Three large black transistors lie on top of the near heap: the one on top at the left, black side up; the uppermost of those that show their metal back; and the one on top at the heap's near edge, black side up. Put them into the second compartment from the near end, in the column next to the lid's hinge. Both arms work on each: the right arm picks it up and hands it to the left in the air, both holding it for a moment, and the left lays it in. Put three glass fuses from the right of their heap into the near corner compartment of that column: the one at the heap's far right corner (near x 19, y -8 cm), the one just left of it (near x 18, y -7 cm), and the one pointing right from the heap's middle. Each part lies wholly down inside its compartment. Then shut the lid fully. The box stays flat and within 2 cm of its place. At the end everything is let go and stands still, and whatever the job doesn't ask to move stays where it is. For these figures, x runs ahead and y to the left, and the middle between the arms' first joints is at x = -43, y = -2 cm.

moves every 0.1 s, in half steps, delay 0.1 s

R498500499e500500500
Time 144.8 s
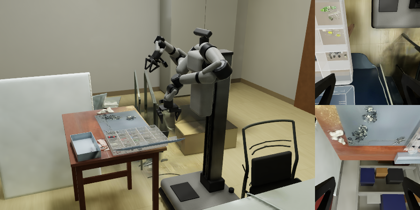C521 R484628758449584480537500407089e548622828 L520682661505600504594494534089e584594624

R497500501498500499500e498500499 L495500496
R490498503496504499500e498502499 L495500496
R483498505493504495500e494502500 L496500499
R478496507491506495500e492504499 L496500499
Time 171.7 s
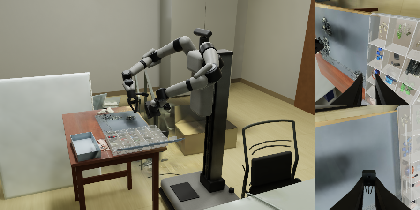C521 R466687711522592468514464408014e498609790 L488678672471578556533563430016e572599625

R524488453487514484500 L482478560531492514500
R524490458488514487500 L482486555527492512500
R518494468491510490500 L487492542519494507500
R515494478494506493500 L485502535509498503500
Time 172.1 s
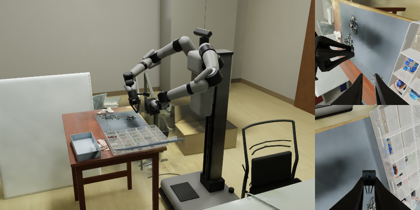C521 R470684702526587458502456410014e498610790 L485675683461562568531578446016e572603625

R509496482496506494500 L481510527
R511496483494506493500 L484514526501500503500
R507498486495504496500 L486514516
R509498488497502497500 L488514508
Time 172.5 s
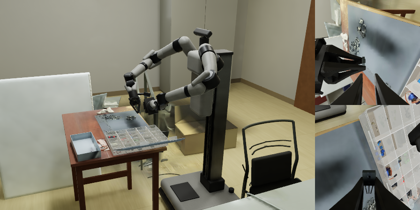C521 R471684699527585454497453412014e499611790 L483676691460558571529582450016e569607626

R508496490497502497500 L489508507499498502500
R508496490 L492508505
R505498491497502497500 L492508504
R505500491 L493506502
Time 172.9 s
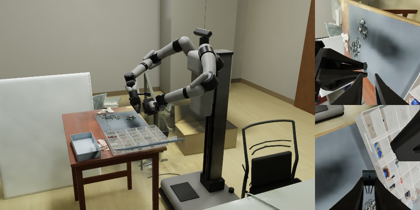C521 R472683698527584453495452412014e499611790 L481677693460557572529582451016e568610626

R505500491497502497500 L493508502
R505498491 L493510502
R505498493 L494508500
R505498493 L495506496
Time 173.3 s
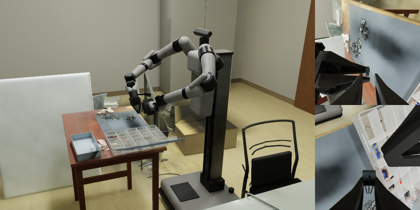C521 R472683697528583452494451413014e499611790 L481678695460556572529583452016e567611627

R504498495 L496504492
R504498495 L496504492
R504498495 L498504493
R504498495 L498504493
L498502495
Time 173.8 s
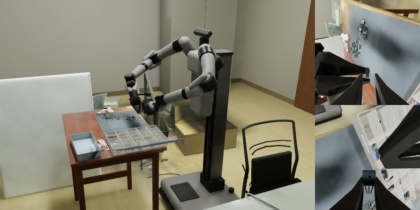C521 R473683697528583452494451413014e499611790 L480678695459557572529582451016e567611627

L500500496
L500500496
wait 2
L493504508
L489508513
L486508516
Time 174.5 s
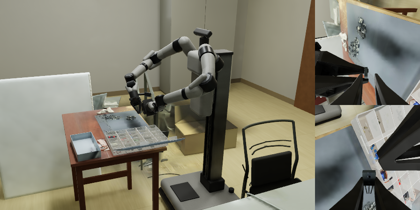C521 R473683696528583451493451413014e499611790 L479679695459558571529582450016e566612627

L491506514
L494508511
L495508509
L495506509
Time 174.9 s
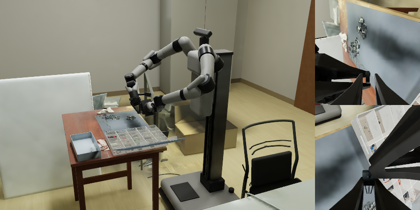C521 R473683696528583451493451413014e499611790 L478681697459558571529582450016e564613628

L494506511
L495504507
L497504508
L496504505
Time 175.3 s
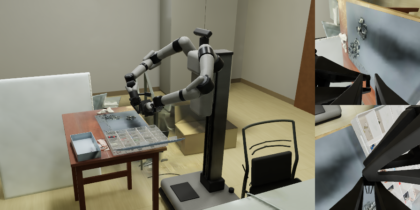C521 R473683696528583451493451413014e499611790 L477682698459558571529582450016e563615629

L496504505502500501495
L499502504502500501495
L499500502502500501494
L499498502502500501495
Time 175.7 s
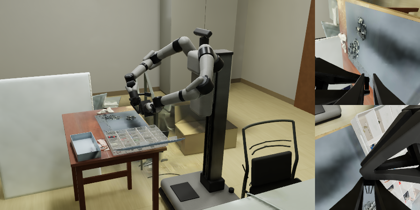C521 R473683696528583451493451413014e499611790 L477682698459558571529582450010e563615629

L499498502502500501495
hold
hold
hold
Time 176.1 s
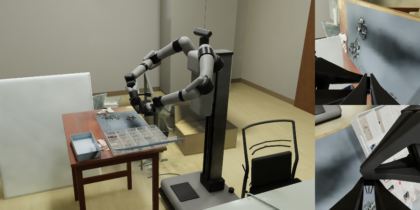C521 R473683696528583451493451413014e499611790 L476682699459557571529582450004e563615629

L502502501501500498506
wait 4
R499500502500502500514
R499502502500502500511
R498498499498500499506
R495498502 L499496504
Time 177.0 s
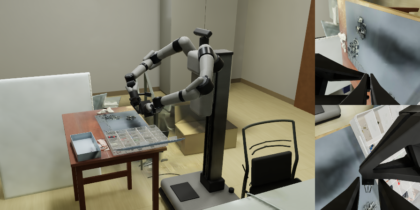C521 R473683696528582451493451413024e499611790 L476683698459558571529582451004e563615629

R485490512 L511486493
R473480520 L521478482
R465484536505492508500 L530480464494502498500
R462488552509484516500 L528478453488502498500
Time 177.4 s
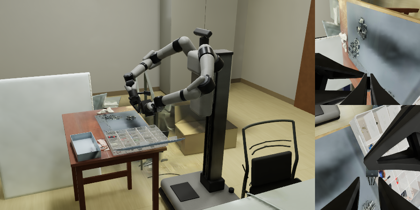C521 R472680697530581450494449414024e498611790 L478681696459558571530582451004e565613628

R467504560512478519500 L526488446477504492500
R475514561512476519500 L527498438469506486500
R480518559512474519500 L522502434465506485500
R482518555510474519500 L519504432464506487500
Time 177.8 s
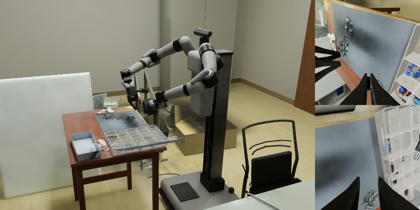C521 R467681708527588461516456412024e498609790 L483679686465570562533571438004e569605626

R482516555509476521500 L519506437465506485500
R486518555510476519500 L520508435463506484500
R488520555510474519500 L520506435465506485500
R487518553510474519500 L517504436465506485500
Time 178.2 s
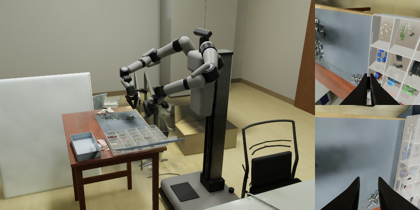C521 R464683718520594472539466414024e498609791 L487680673476587543536550421004e569598626

R489518553510474519500 L517504436465506485500
R488518555510474519500 L518504439464506487500
R488518555510472519500 L517504442467506486500
R490520556511474517500 L518504440467508486500
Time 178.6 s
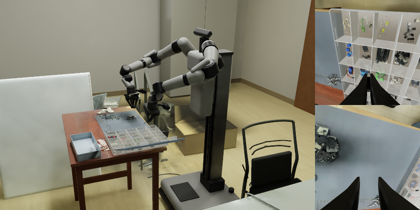C521 R461686728511598481559478423024e500612795 L491682659487597521537525411004e568593627

R492522557511474517500e514512524 L516502438465508485500
R492524557511474517500e517506528 L518502440465508485500
R490532556510474519500 L516508440464506487500
R492538550509478516500 L515514442466506488500
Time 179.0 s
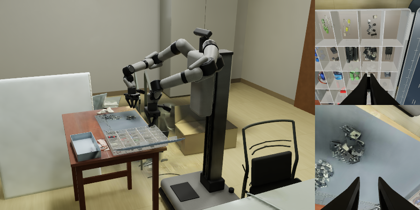C521 R458689738501599489576492436024e502616799 L494683647497600498535499406004e566591629

R501534537508486507500 L512512462478506490500
R500532517503494503500e499476502 L505518481491504495500
R496532505e496472494 L503526486494502498500
R488524508 L505528487
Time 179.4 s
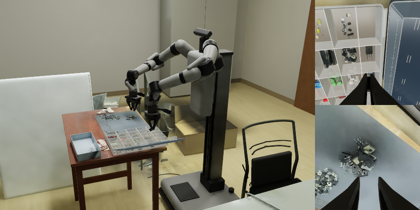C521 R459697744497600493582498443024e505617802 L496686640502599484533485407004e563591630

R485516505 L505528493
R493516502 L502522494498502499500
R495516502501500503500e495484492 L500516496
R499518504e495480492 L499514497
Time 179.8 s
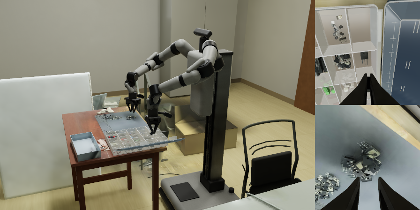C521 R458701745496600493582499443024e504616801 L497690638503598482531482407004e563594630

R494510504 L499512497
R484502498 L499512497
R490508503 L499510497497500501500
R492510504 L500512496
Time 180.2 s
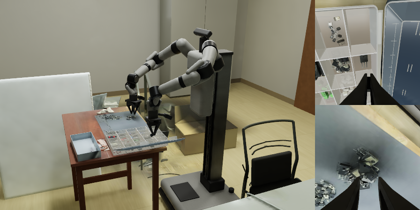C521 R458703745497600493582499443024e503614800 L497693637504598482531482407004e562595630

R494508504e496486494 L499508497
R497506503e496484494 L500506500
R495500502
R490496498
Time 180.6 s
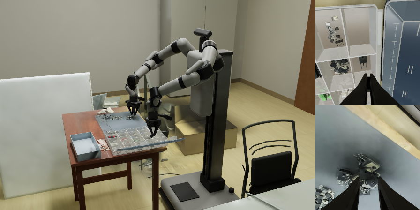C521 R459705746496600494582500443024e503613799 L497694637503598481531481407004e562596630

R494498500
R494500500
R496500500
R496500500
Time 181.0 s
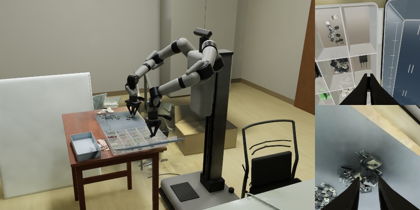C521 R458705745496600494582500443024e503613799 L497694637503598481531481407004e562596630

hold
R494510498 L501520496
R493518495 L500536494
R498516495499502502500 L503532497
R503514497 L498524499
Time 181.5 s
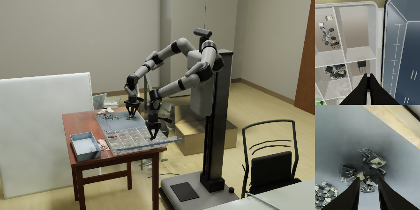C521 R456706745495600494582501442024e502614798 L497698636503598481531481407004e561598630

R502512501e496492492 L495520496
R501510498e493490489 L497520497
R500506500 L498516499
R499504497 L496510499
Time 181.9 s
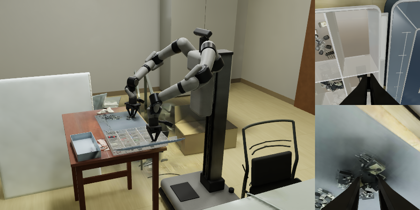C521 R457709745494600494581501442024e502614797 L498703635504598481531481407004e560601630

R500504500 L494506498
R502506501 L494506498
R504508501 L494508498
R504506501e496488492 L496506499
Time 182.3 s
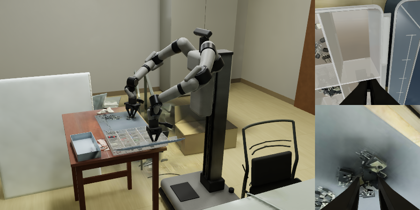C521 R456709744494600493581501441024e502614796 L498705635504598481531481407004e560602630

R502504501e495486490 L496504500
R504504501 L497506501
R504504500501500498495 L497504501
R506506500501500498495
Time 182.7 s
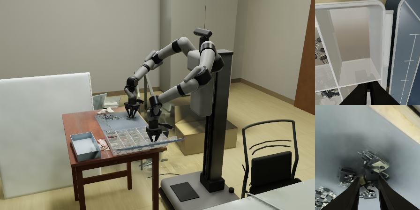C521 R455709744493600493581502442023e501612795 L497706634504598481531481407004e559603630

R502502501501500498490
R502502501501500498490
R501502503500500500492
R503502503500500500493
